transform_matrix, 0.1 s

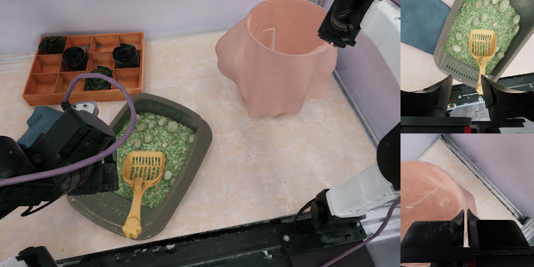R 372 -412 253, 55 -49 -67, -69 -72 -4, 4. L 158 161 182, 58 -11 -81, -15 -99 4, 62. Camera -113 4 716, 52 -10 -85, -19 -98 0
right matrix: 0.464 -0.693 0.552 0.372 -0.490 -0.720 -0.492 -0.412 0.738 -0.043 -0.673 0.253; gripper: 0.004
left matrix: 0.803 -0.146 0.578 0.158 -0.098 -0.989 -0.114 0.161 0.588 0.035 -0.808 0.182; gripper: 0.062

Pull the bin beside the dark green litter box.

right matrix: 0.465 -0.708 0.531 0.318 -0.510 -0.705 -0.494 -0.379 0.724 -0.041 -0.689 0.255; gripper: 0.000
left matrix: 0.863 -0.153 0.481 0.126 -0.134 -0.988 -0.074 0.133 0.487 0.000 -0.873 0.178; gripper: 0.051
